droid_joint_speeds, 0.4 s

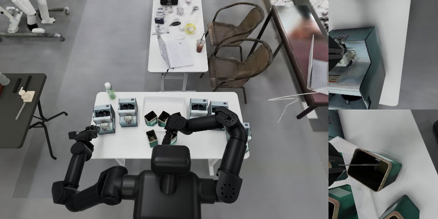R joints -98 -21 120 -111 12 22 65, 420 -26 184, 27 -8 -96, 30 95 0, 11. L joints 24 53 16 -102 151 -3 48, 424 504 138, 59 -5 -80, 80 12 58, 2. Camera -109 6 1426, 48 3 -88, 4 -100 -1

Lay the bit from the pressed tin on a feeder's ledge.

[0.01, 0.00, -0.01, 0.00, 0.01, 0.00, 0.01, 0.89, -0.03, 0.00, -0.04, 0.05, 0.00, 0.03, -0.03, 1.00]
